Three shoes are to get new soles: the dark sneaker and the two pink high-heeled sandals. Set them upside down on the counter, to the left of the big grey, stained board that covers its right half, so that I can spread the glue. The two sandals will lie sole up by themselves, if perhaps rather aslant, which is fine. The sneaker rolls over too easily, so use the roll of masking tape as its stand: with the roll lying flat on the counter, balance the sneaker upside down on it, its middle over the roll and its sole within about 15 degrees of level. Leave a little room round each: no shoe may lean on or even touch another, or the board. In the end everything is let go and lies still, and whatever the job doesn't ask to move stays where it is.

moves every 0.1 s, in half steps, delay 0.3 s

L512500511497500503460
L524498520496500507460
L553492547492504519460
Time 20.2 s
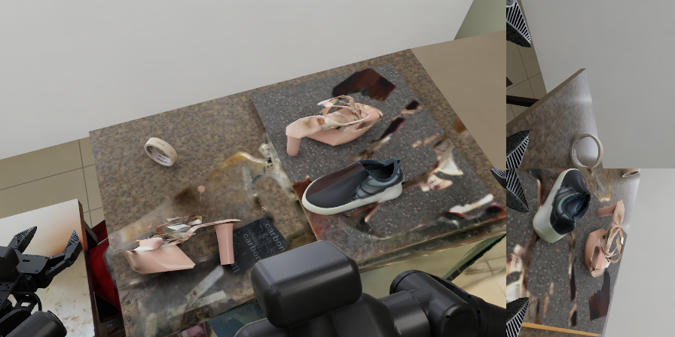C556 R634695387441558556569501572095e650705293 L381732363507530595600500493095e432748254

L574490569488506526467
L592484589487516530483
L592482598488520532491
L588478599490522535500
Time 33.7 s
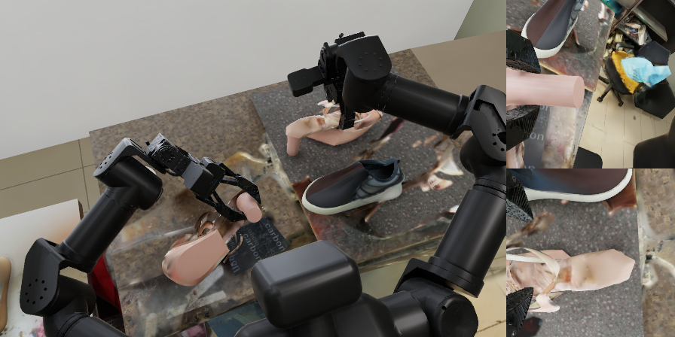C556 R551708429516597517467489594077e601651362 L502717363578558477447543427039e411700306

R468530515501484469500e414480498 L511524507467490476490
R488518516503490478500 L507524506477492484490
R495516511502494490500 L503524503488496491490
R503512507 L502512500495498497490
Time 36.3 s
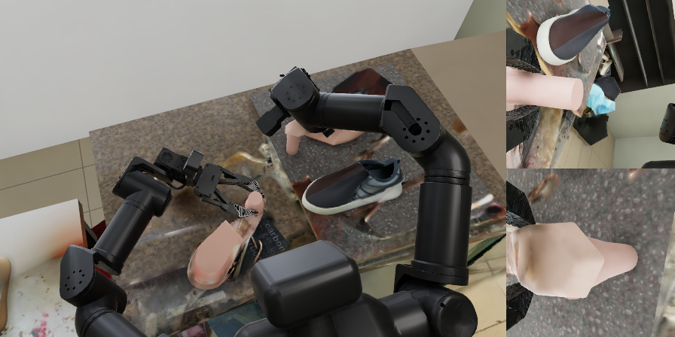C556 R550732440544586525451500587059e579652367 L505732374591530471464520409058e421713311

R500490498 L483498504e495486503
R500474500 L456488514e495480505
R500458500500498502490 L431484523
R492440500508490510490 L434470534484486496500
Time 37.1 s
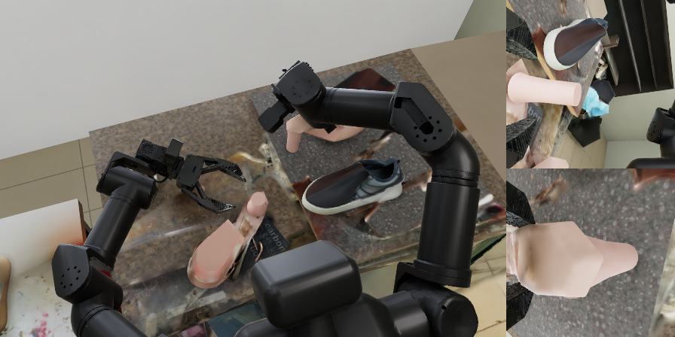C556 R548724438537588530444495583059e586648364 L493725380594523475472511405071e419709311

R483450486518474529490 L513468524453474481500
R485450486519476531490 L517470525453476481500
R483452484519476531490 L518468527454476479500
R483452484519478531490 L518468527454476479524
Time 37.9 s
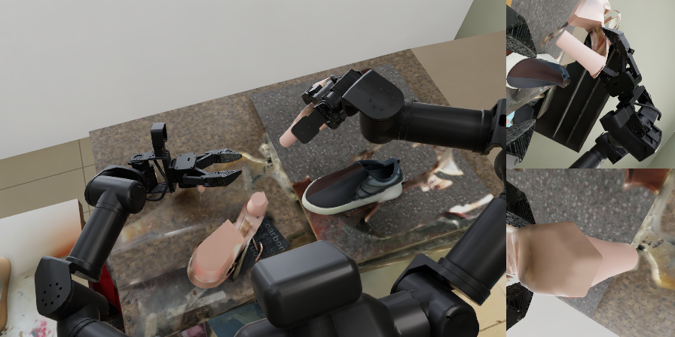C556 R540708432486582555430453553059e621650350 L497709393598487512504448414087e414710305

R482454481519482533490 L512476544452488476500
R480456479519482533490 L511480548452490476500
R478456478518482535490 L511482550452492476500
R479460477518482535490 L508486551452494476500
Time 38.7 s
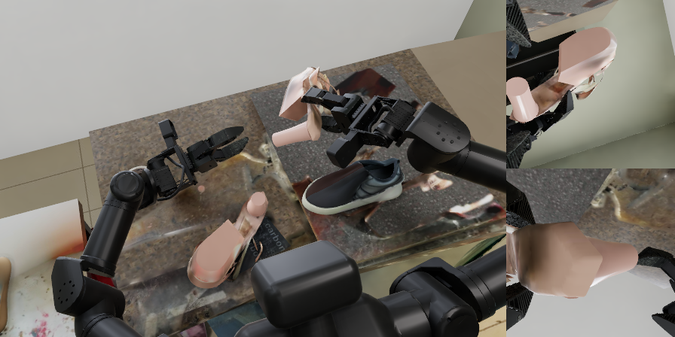C556 R530693422438548561452414518059e642671335 L502697412587475542487405470096e421715310

R482482481509488523490 L518496547465500484500
R488488489507492516490 L518498537480498491500
R495492495506496510490 L523500524490500498500
R498494500 L516502512
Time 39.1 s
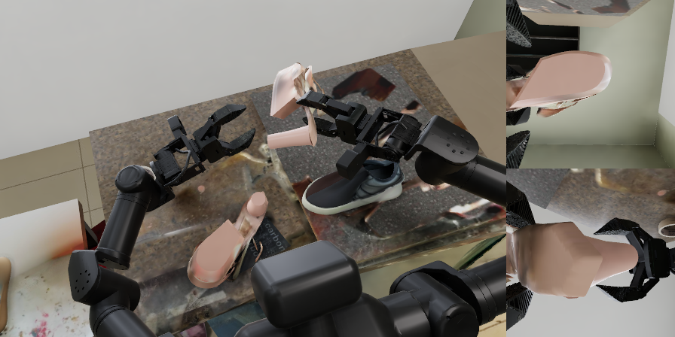C556 R525688417423529557469405506059e646677331 L505695422584477549474403499096e427716315

R500494500 L505504505
R500494500 L500506502
R500494500 L500506502
R500494500 L501506502e504510499
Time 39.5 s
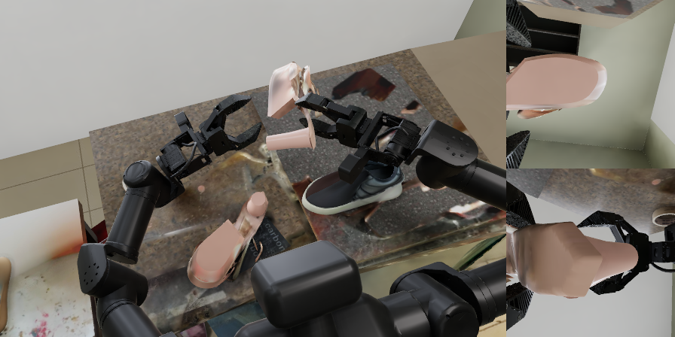C556 R524688417421525556472404504059e646679330 L508694425584478550473404503096e430715318

R500494500 L501506502e505510497
R500494500 L502506500
R500494500 L500508502
R500494500 L500506502
R500496502 L500506502
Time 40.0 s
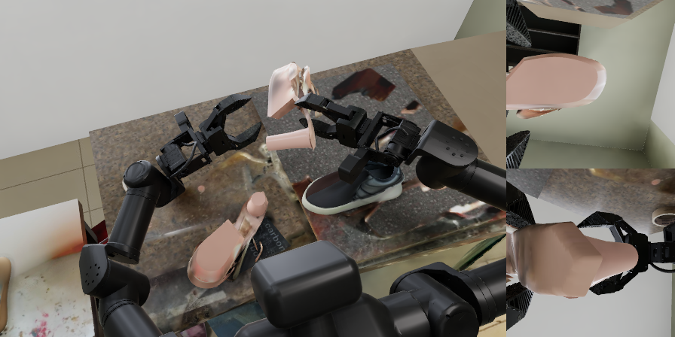C556 R524688417421525556472404504059e646679330 L508694425584478550473404503096e431716318

R500496502 L502504500
L502504500
L502504500
L500506502
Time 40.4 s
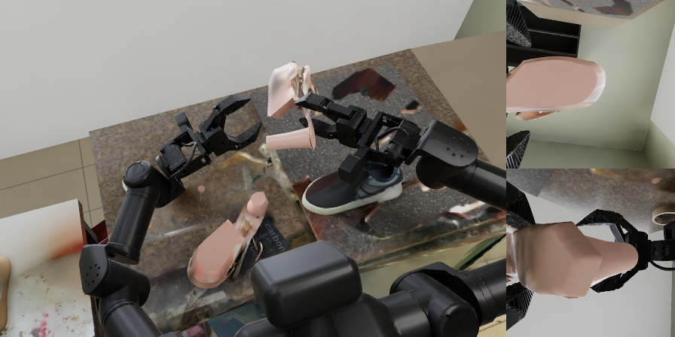C556 R524688417421524556473404503059e646679330 L508695425584478550473404503096e431716318

L500506502
L500504502
L500504502
L500504502
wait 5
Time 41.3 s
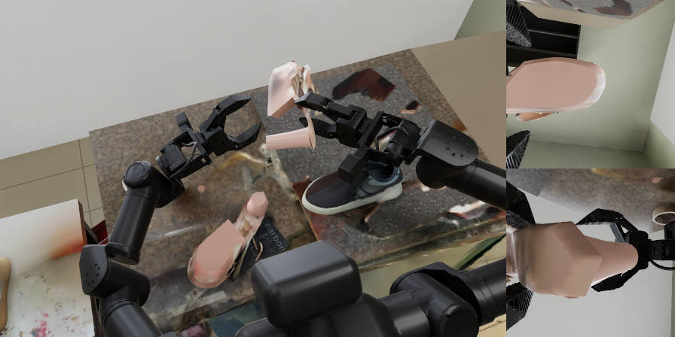C556 R524687417421524556473404503059e646679330 L508695426584479550473404503096e431717317

L507500504499496498500
L515500508497492495500
L529500509496488493500
R500500498 L536498515493482488500
L549492520496490491500e537536500
L557486528e551510526
L540482530
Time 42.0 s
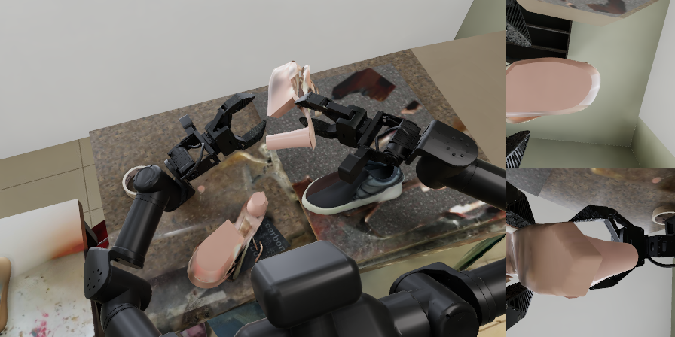C556 R524687417421524556473404503059e646679330 L512695430577477559468405504096e433720317

R499500498 L524488522
L513496513
L512498509
L507498506500498500460
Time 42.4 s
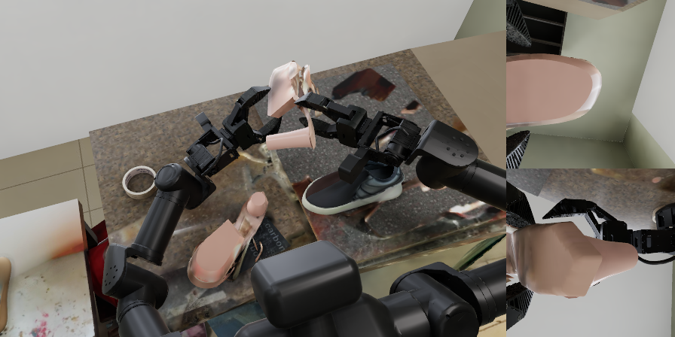C556 R524687417421524556473404503059e646679330 L520693434577475559466406504096e439722319

L503498503500500500460
R498504500 L502496499500500500460
R499506498 L502496499500500500460
R499510498498500500536 L503494497500500500460
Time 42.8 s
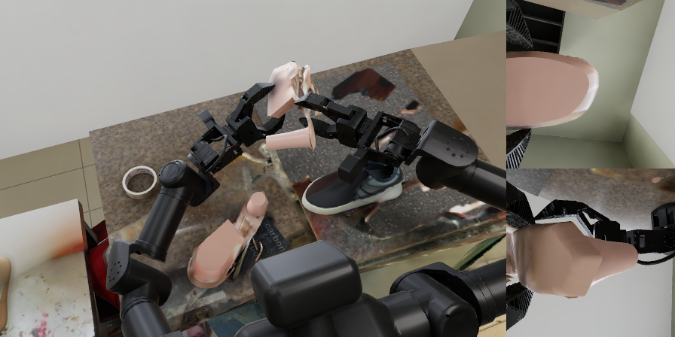C556 R524687417421524557473404503059e646679330 L522692435576475560466406504083e441722321

R499512498498498500536 L501492496500502500460
R499512498498498500533 L500492498e491490502
R500512500498500500518 L498490500
R505510495498500500506 L498492500
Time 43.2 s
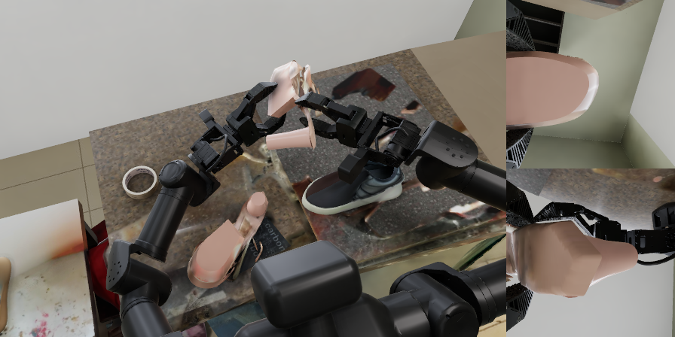C556 R524687416421523556473404502076e646679330 L522693435576476560467406505083e440721321

R512510491 L498492500
R530504478 L494492501503500505490
R542494471 L489492504504500511490
R562490463492502498500 L477494509508502529490
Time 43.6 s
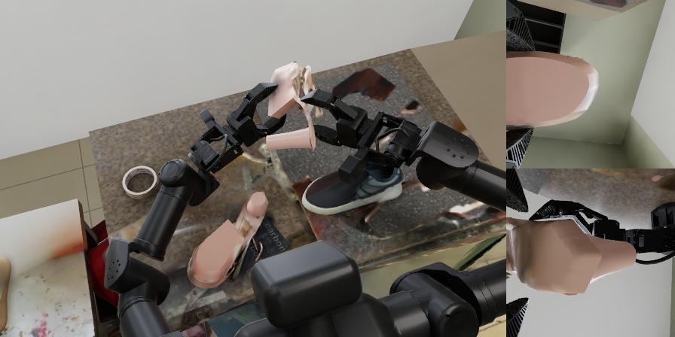C556 R525687416421523556473404502095e647681328 L522693435577477560467406505083e439720321

R577492461484504496500 L471496512513504542490
R575502479472508496500 L457490517515504549490
R567518495461510493500 L455490516514504553490
R561530504455510491500 L453492516514504555490
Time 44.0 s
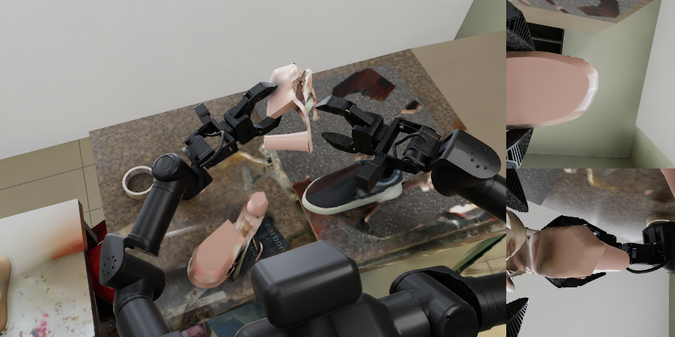C556 R536687408422529555470405508095e650688321 L519695436581490557486401501083e437713323

R556532507455510491500 L454492514514504555490
R553538508454510493500 L453494509511504556490
R555542509454510493500 L456494504511504556490
R558546507452510493500 L457498500511504556490
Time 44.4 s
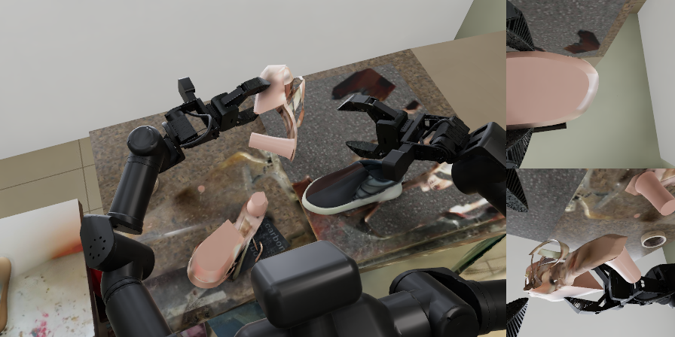C556 R548692407427550548467414539095e650691318 L510698439582518554526404493083e436696328

R558546506452510495500 L456504494509504556490
R560544500452510495500 L457510490508504555490
R560544498452510495500 L458516486506506555490
R559540493452508495500 L459524482503508556490
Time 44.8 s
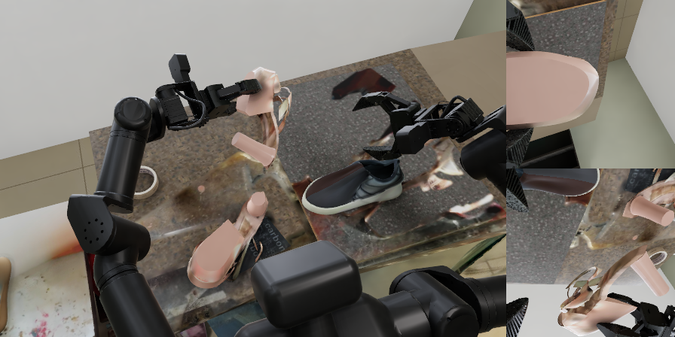C556 R560699408433566533468433567095e650687321 L500701438570547554563423486083e437681330

R560538489450508494500 L459528482503508556490
R559534487450510494500 L461534481504510554490
R555532484450510494500 L464542477504510554490
R550530481450508494500 L467554476502512554490
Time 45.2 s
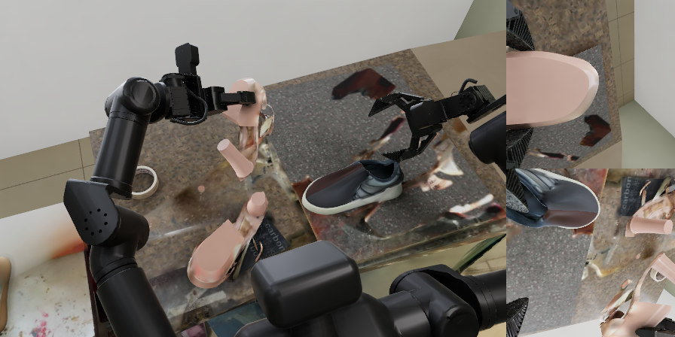C556 R572706407436576513471461587095e649683324 L491708435548571552587455482083e439671330

R548530480450506492500 L467562476500514553490
R536530480457504492500 L472566481500510545490
R525530481461504493500 L483564484500510535490
R510530482474504496500 L490552489499506520490
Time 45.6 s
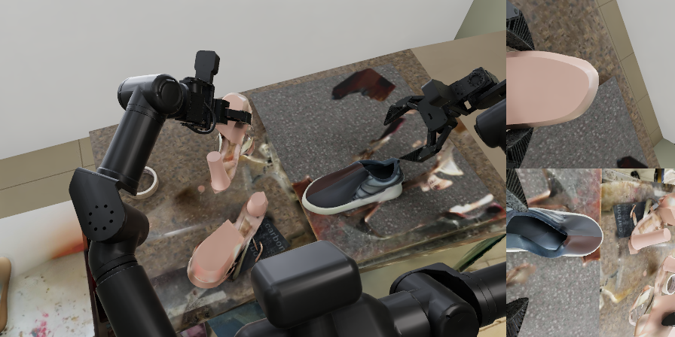C556 R583710403439579489475494597095e647678329 L482720430521584550596492474083e441668330

R501530488484502496500 L495536495500502508490
R498520489492500498500 L500516500
R499512494 L498504501
R501506496 L500498502
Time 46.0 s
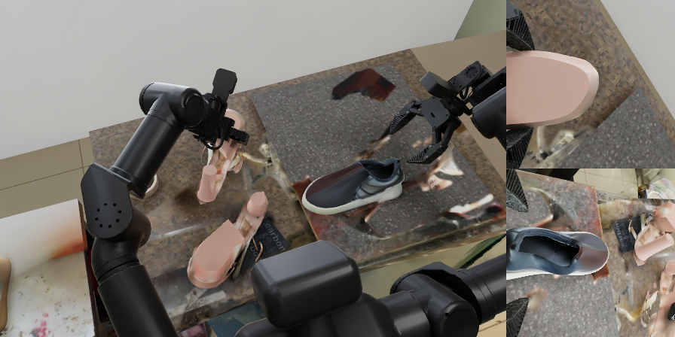C556 R585715400441578477478512597095e644675333 L480731428509587549595507470083e441670331

R501506496 L500496502
R501506496 L500496502
R501506496 L500496502
R501506496 L500496502
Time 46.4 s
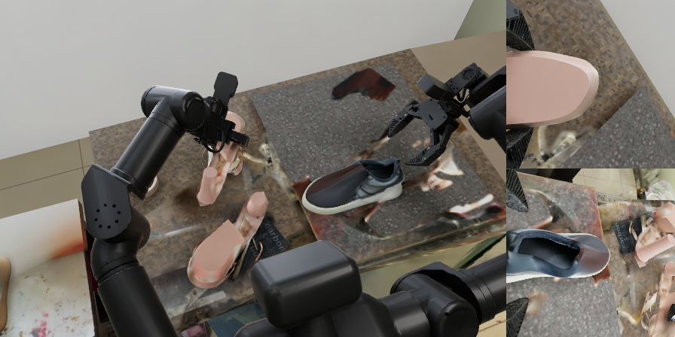C556 R585715400441578476478513597095e644675333 L480732428508587549595508470083e441671331

R501506496 L500496502
R501506496 L500496502
R500504498
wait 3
R493512496 L500504498500502500490
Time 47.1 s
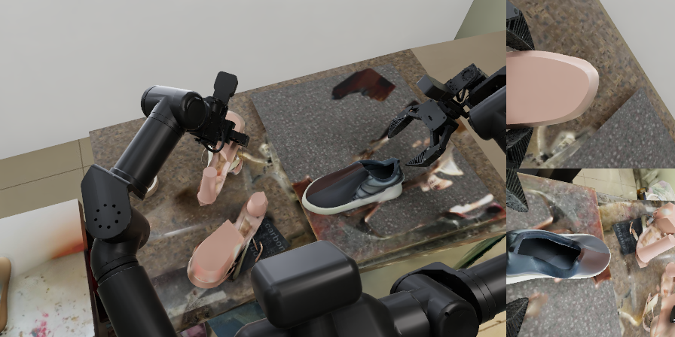C556 R585716400442578476478514597095e644676333 L480731428508587549595508470083e440671331

R485524492 L500508498502504499490
R467552484 L499514496503510497490
R452572478 L502516492503512495490
R451574474 L501516494503508497490
R456564475 L503520495
R467546482 L503516497
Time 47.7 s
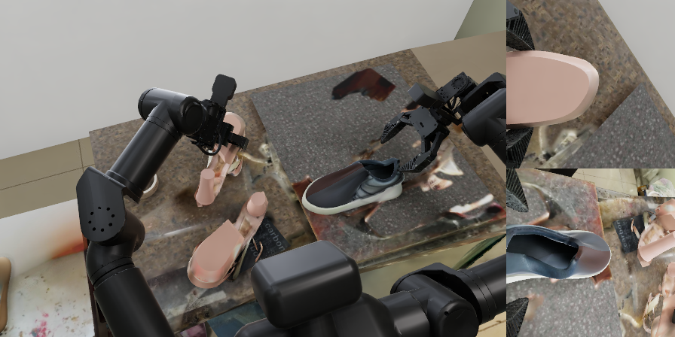C556 R579725398441578477478513597095e645677332 L480733427513586550593506465083e437673330

R478532487 L500514498
R487520493 L500506500502500500514
R489514493 L500504500500500500513
R495506497500500500460 L500502500500502500511
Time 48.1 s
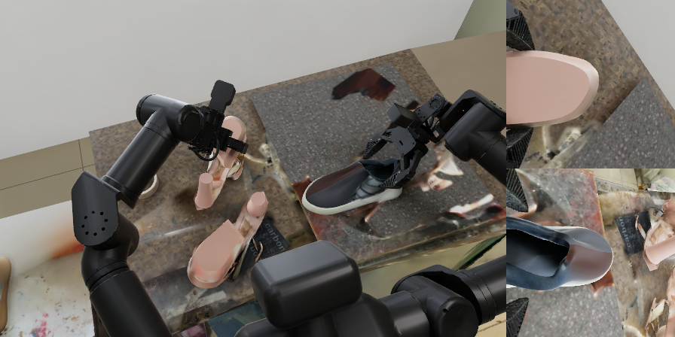C556 R572735394442577476478514597095e645678332 L480736427515585550593505463083e435675329

R498502500500500500460 L500502500500502500506
R500500500500500500460 L499498496
R500500500500500500460 L497494493
R500500500500500500460 L497486487
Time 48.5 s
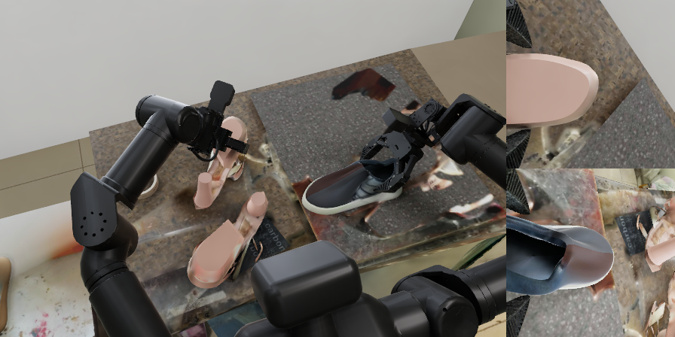C556 R571736394442577476478514597083e645679332 L480736427515585551593505463095e434675328

R500500500500500500460 L496480483
R500492500 L493464476
R500482500 L491454469
R491456502495502505490 L493444470502500490500
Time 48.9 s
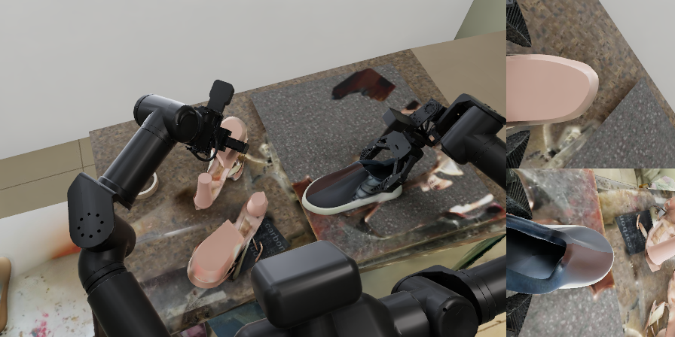C556 R571736394442577476478514597083e645679332 L480733425515585551593505463095e433673327

R477432509493504511490 L495440468505498479500e450488461
R452424520485512521490 L494446474507496471500e441502455
R435430522477516529490 L495454478507498469500
R431444523472518532490 L503462480506498466500
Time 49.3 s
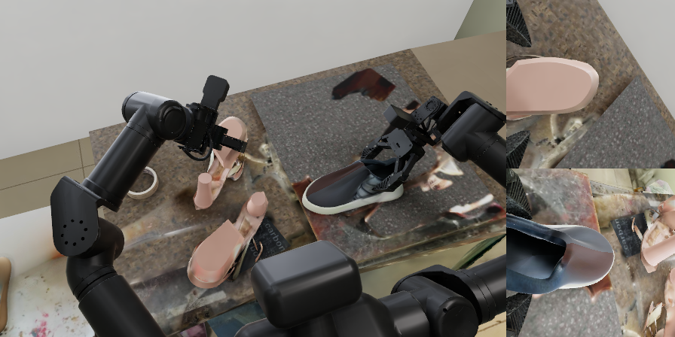C556 R569731393439574473479518596083e644677334 L480722419522582552593498463095e426671322

R431452523467518533490 L502464482504496466500
R431456523467518533490 L504466484504496466500
R431460523467518533490 L503468486504496464500
R429458520467516533490 L505470487504496464500
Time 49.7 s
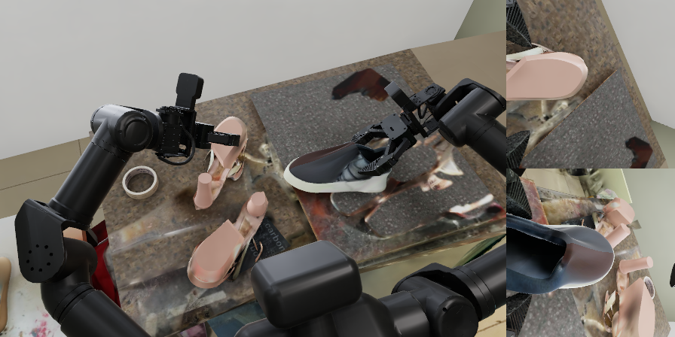C556 R555718397420551469486534593083e640674340 L479711415539572557591478465095e416674314

R429458522467516533490 L503472486504496466500
R427454522467514533490 L505472487504496466500
R429454522467514535490 L505472489504496466500
R426452526467514535490 L507472489504496464500
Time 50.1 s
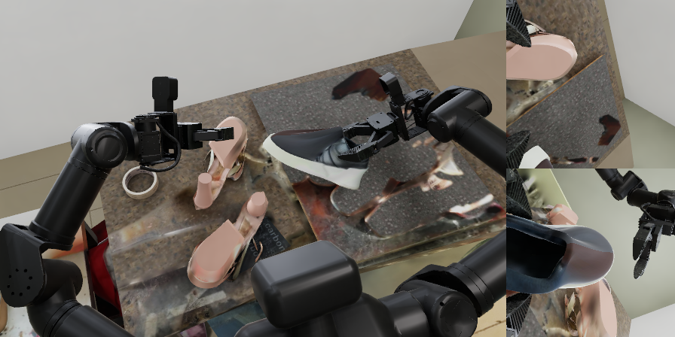C556 R541710401407523471487553584083e635673346 L480703413554557561584456467095e409680306

R428454526467514533490 L507474489504496464500e485546470
R428452528466512533490 L507476487504498466500e488548473
R428448528465512535490 L511476488504498466500
R425448530466512533490 L512476491504496466500
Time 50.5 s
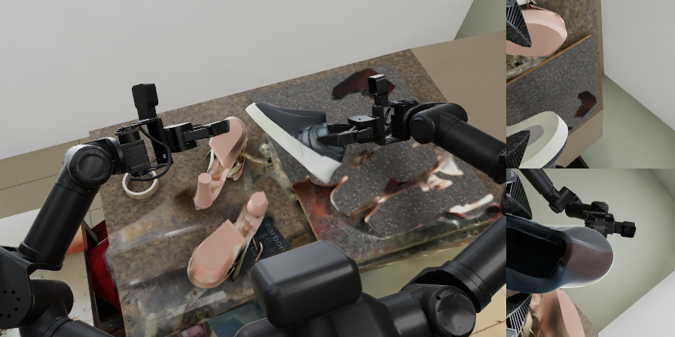C556 R527701407402493480481569570083e630676352 L481694412565539566571438467095e405687299

R427448530464510533490 L514478491506498466500
R427446532464508533490 L516478492506498466500
R426446534466508533490 L518480494506498466500
R436452528471508528490 L525484498504498472500
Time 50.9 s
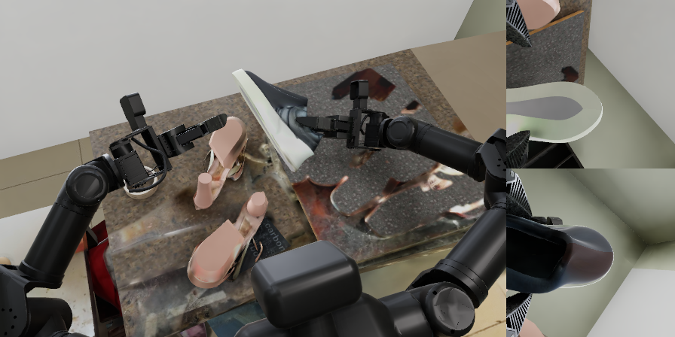C556 R513691414406467496470580552083e624679357 L483687411571518569554424464095e403694294

R444460522474506525490 L526490504504498476500
R464468514484504517490 L527496506503502486500
R474476506491502510490 L523504507499502494500
R489480504496500507490e495516503 L513504505
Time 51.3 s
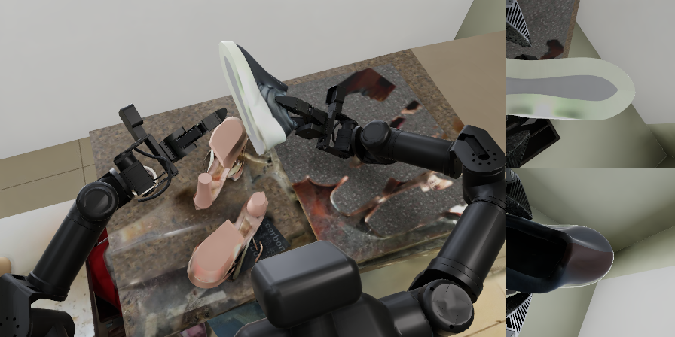C556 R500683421414450512457583536083e617682362 L487681411570499571538416462095e403700292

R496484501e500514500 L506508501
R503488503 L504510499
R505488503 L504508499
R502484500 L504508499
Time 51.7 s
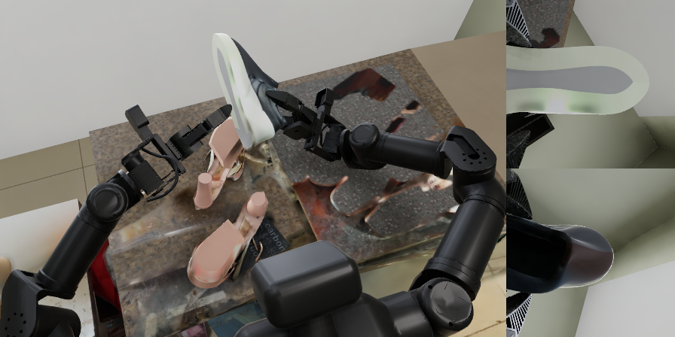C556 R497682422416447514453583532083e614684364 L489680412571497571536415461095e404702293

R502484500 L504508499
R502484500 L504508499
R502484500 L504508499
R502484500 L504506499
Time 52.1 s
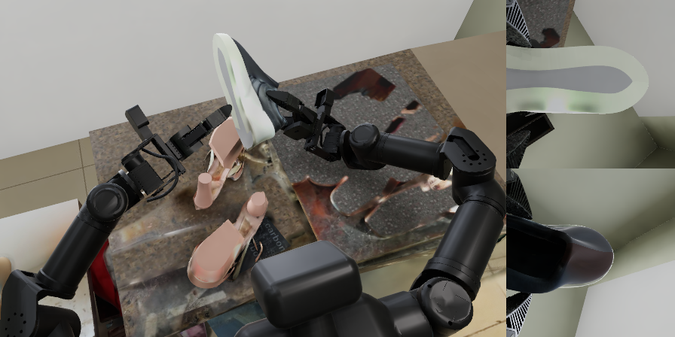C556 R497682422416447515454583532083e614685364 L489680412571497571536415461095e404702293

R502484500 L502504499
R502484500
R502488500
R502492500
R500494500
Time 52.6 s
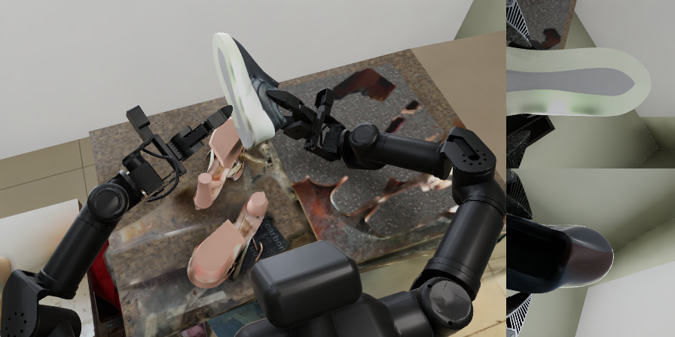C556 R497681422416447514453582532083e614685364 L489681412571497571535415461095e404702293

R500496500
hold
hold
L506502508
